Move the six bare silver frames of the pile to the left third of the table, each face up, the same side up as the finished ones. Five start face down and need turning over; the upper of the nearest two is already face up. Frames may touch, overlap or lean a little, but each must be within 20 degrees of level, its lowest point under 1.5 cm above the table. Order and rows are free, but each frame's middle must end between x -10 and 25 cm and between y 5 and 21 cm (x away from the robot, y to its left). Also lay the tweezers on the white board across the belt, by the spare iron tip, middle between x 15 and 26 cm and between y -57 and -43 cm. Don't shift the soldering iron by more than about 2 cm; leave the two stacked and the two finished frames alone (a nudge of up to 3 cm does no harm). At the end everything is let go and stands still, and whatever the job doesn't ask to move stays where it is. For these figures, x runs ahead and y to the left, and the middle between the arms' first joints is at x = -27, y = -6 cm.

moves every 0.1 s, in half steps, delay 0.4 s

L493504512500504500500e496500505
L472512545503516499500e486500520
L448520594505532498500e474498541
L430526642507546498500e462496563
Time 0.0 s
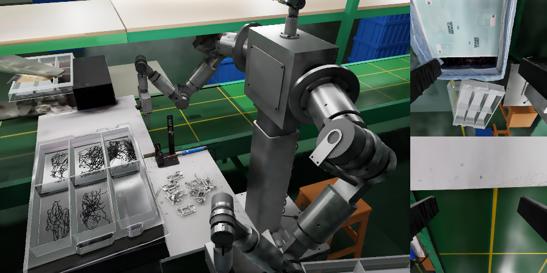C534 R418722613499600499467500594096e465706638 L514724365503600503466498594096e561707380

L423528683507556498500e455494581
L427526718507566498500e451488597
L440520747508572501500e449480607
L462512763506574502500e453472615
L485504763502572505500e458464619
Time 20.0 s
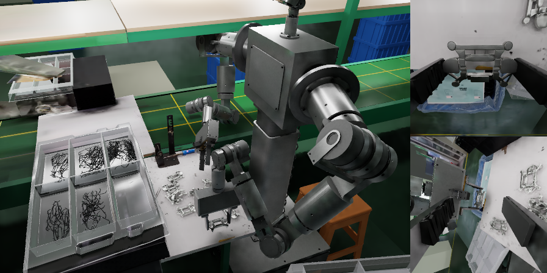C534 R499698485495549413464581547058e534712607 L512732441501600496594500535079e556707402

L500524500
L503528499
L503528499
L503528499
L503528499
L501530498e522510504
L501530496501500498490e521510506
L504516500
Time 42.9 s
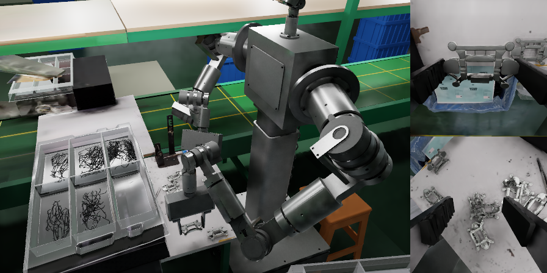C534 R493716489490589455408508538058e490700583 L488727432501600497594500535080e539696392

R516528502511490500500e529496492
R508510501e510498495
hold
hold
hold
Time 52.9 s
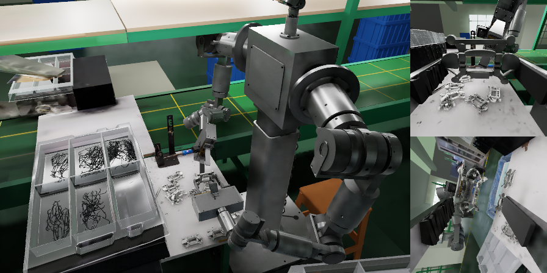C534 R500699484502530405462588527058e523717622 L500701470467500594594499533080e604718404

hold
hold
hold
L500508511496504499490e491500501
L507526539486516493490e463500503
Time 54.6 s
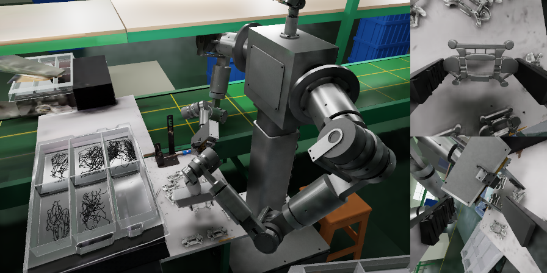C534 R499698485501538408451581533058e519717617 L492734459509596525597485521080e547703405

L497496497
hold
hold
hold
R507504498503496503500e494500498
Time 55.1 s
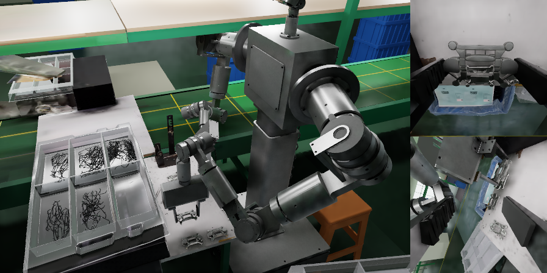C534 R499698485501538408451581533058e518717616 L483727445502600496594500535080e535694406

R525516496508486512500e481498489
R544530495517474523500e463498478
R556546499524462532500e445494465
R556560510530454539500e433488458
R543570527536450546500e424484452
R523574543539448551500e418476450
R499574553541450551500e418472452
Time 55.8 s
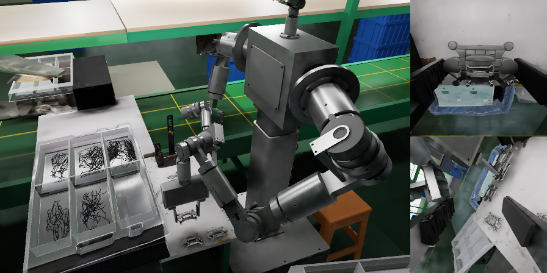C534 R508705485512551415433568531058e511715612 L483727445502600496594500535080e535694406

R477568562541454550500e421468454
R459554564539460544500e428466458
R452538559534468536500e440468467
R457524548526476527500e456474475
R472512528515486516500e474484484
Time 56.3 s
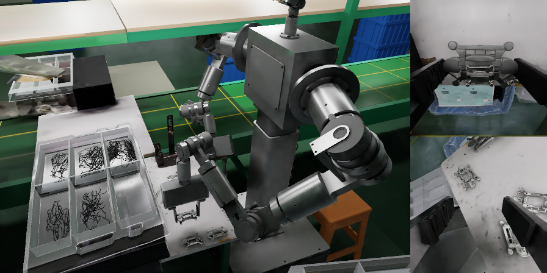C534 R513726498514585449402521508058e492710600 L483727445502600496594500535080e535694406

R488504508506496507500e490494492
hold
hold
hold
hold
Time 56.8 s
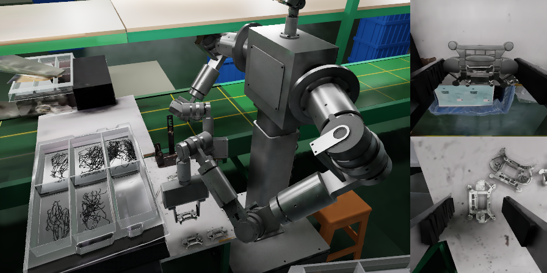C534 R504732508502595469400500492058e481705595 L483727445502600496594500535080e535694406

R501524498e501508513
R501572498500498500500e508520537
R500584504e509524544
R499544508e504512523
R499510504
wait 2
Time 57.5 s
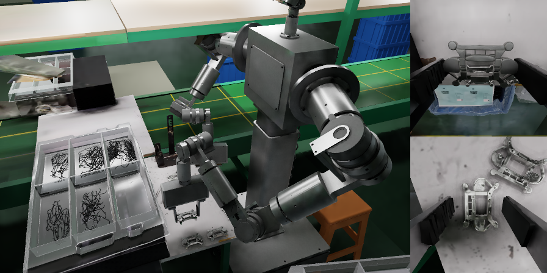C534 R504743508502595469400500491058e481706598 L483727445502600496594500535080e535694406

hold
R502500501500498500468 L501512498
R502500501500500500468 L499524497
R500500500500500500487 L501530498
R500500500500500500487 L503530499
R500500500500500500487 L503528499
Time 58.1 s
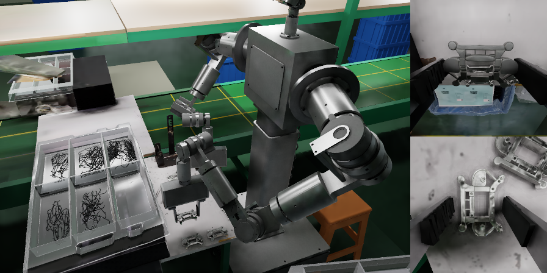C534 R504744508503595469400500491039e482708600 L483728445501600497594500535080e535694406

L501522498
L501522498
L501526498
L503528497
L503528497498498499490
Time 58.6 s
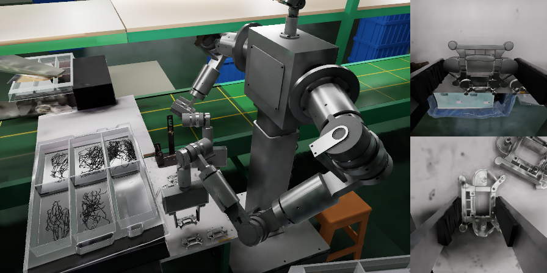C534 R504744508502595469400500491039e482708600 L483735445501600497594500535080e538696404

L501530498
L500522500
L503510499
hold
L500500500500500500515
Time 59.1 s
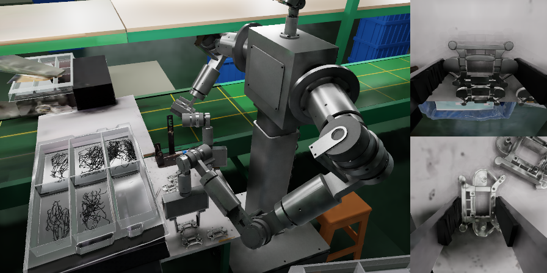C534 R504744508502595469400500491039e482708600 L483742445501600496593500535080e540698403

L500500500500500500515
L500502500500500500507
hold
hold
hold
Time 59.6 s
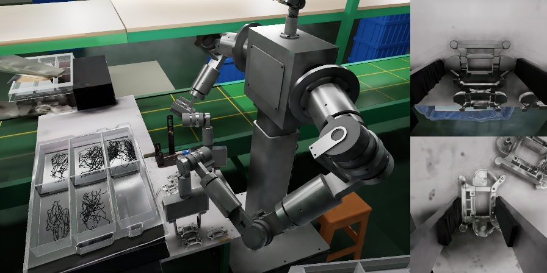C534 R504744508502595469400500491039e482707600 L483744445502600496593500536094e541698403

R499478497 L502480501
R500456496498502499490 L502462501
R499458487488514493490 L502464507511500504500
R499470480478526490490 L505472515521500508500
R498478482479528488490 L511480515525500507500
R498480482480526486490 L513482518529502509500
R496480482478526485490 L513484518528502510500
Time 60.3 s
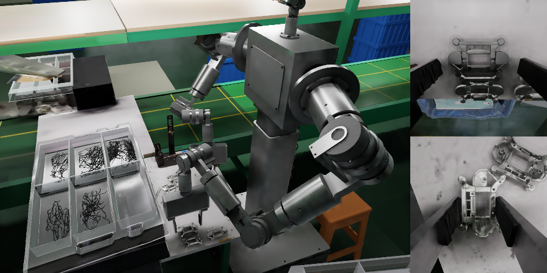C534 R504737507503594465400502496039e482707600 L483738445500600499594500535094e541699403

R498480482478528483490 L513484518528500510500
R498480482478526483490 L513484516529500509500
R499480480478524483490 L513484516529500509500
R498480482480524480490 L513484518529500509500
R498480482478524479490 L513484518529500509500
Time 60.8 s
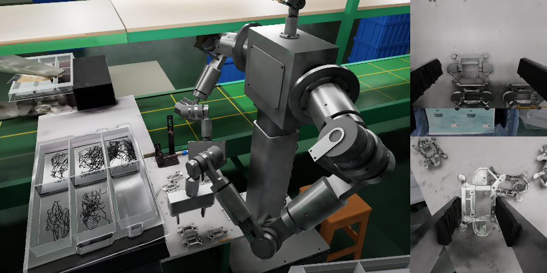C534 R503731501503584445404517520039e489712608 L486732451491596525594500534094e550704398

R498480482478522479490 L513482518528500510500
R498480482479520477490 L513484516528500510500
R498480482479520477490 L513484516529500509500
R498482482479520477490e552508528 L515484516529500509500e559520509
R498480482479518475490e552506526 L515484516528500510500e559520513
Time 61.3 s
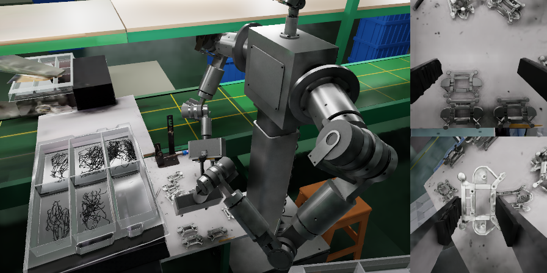C534 R502725495503569428415539535039e499716617 L489727456483585550594499534094e563710394

R500480483480518473490 L515484518529500509500
R498480482478516473490 L513484518529500509500
R499480480478514473490 L513482518528500510500
R496482482478514473490 L515484516528500510500
R498480482478514473490 L513484516529500509500
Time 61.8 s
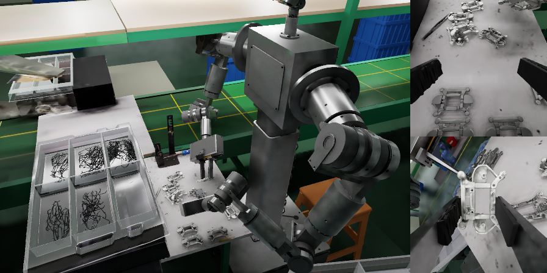C534 R501719490502552415434565538039e510718624 L493722461476566571594499533094e578715394

R498480482479512471490 L513484516529500509500
R499480480479510471490 L513482518528500510500
R499482480479508471490 L513484518529500509500
R499480480479506471490 L513484516529500509500
R498480482479506471490 L513482516528500510500
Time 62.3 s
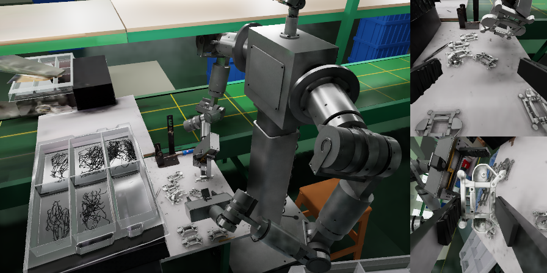C534 R501712484502531405459587528039e517719629 L496717465471541586595500532094e592717397

R499480480477504470490 L513482518529500509500
R499482480479502471490 L513482518529500509500
R496482482479502471490e440502501 L513482516528500510500
R498490489489502485490 L507492509516500504500
R501502496
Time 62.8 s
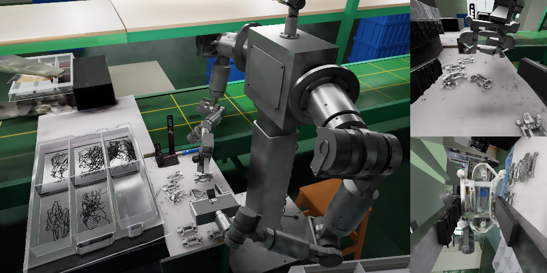C534 R500706478501509400488599509039e516719631 L499712470469513594595500532094e601718402

hold
Re490500503
Re489500502
hold
hold
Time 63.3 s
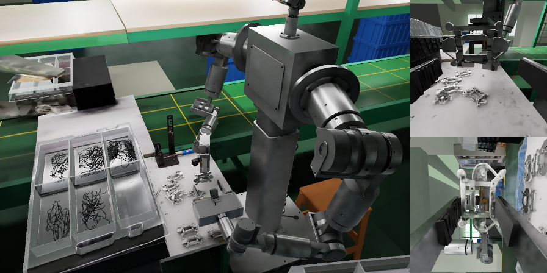C534 R500703476501500400500600500039e509719631 L501709472468500595595500532094e605718407

hold
L495492509
L489486517
L489484519502498501500
L489484517
L493488514501500498500
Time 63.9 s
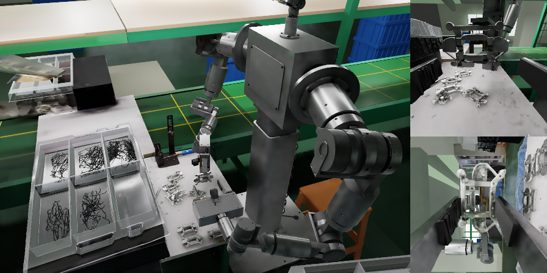C534 R500703476501500400500600500039e508719631 L501709473468500595595499532094e604718407

L495494507
hold
L500500500500500500475
L500500500500500500475
L502500501500500500489
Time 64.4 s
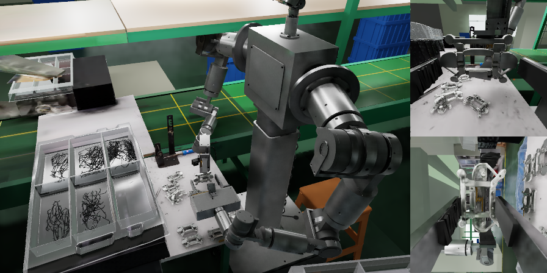C534 R500703476501500400500600500039e508719631 L498706477468500595595499532094e602718410

L502500501500500500489
L500500500500500500489
R500500500500500500519
R500500500500500500519
R500500500500500500509
hold
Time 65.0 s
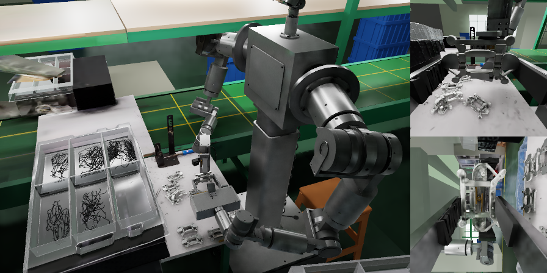C534 R500703476501500400500600500039e508719631 L498706477467500595595499533080e602718410

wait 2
R499490515 L505490487
R500480530 L510480474
R500488523513498494500 L506484479
R500496513527496491500 L502492488
R492494510529498490500 L503494491
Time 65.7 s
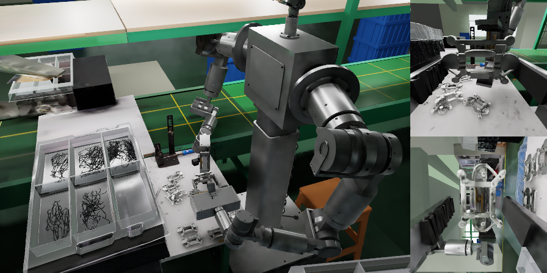C534 R500702477501500400500600500058e511719630 L499705476468500595595499532080e602718409

R495490509528500489500 L503494491
R497490509528500489500 L503494491
R497490509529498490500 L502494490
R497490507529500490500 L502494490
R497488507529500492500 L503492491
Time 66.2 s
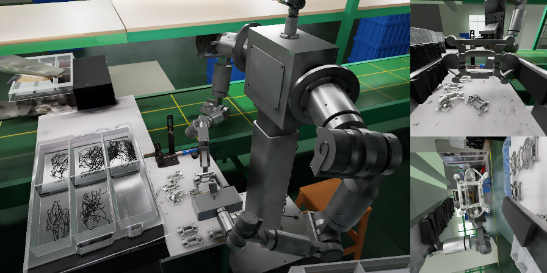C534 R500701482505522403507597522058e524717623 L500702472468500595595499532080e603718407

R499488508529500492500 L503492491
R497488507529502492500 L502494490
R499490502515500495500 L500498494
R499492497
hold
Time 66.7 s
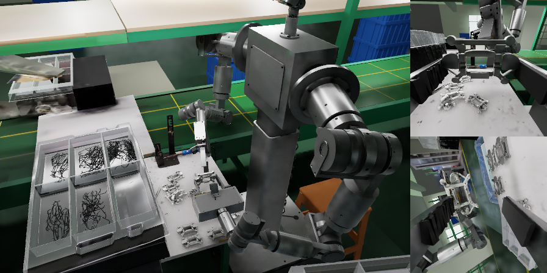C534 R500700485509549413515585550058e525713608 L501700470468500595595499532080e603718405

hold
hold
L505504508498502499490e497500501
L519514530491512495490e482500504
L532530557481526489490e459500506
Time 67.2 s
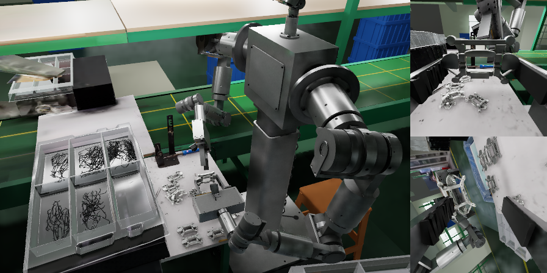C534 R500699485510554417517581555058e522711600 L501700469468500595595499532080e602718405

L544546572468536484490e437498509
L553560569456538479490e424496510
L553572552446536480490e417492512
L546582526433532479490e407486514
L530580494424524480490e400480516
L510570461418512486490e400474516
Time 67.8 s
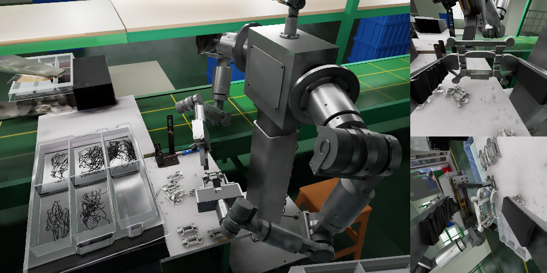C534 R500699485510554417517582555058e522711600 L511711483493526596599490509080e591717406

L488552434415500494490e405470516
L472528415416490501490e408466517
L460504408423484507490e417464516
L456484413431480513490e428464516
L460472425445478516490e442470513
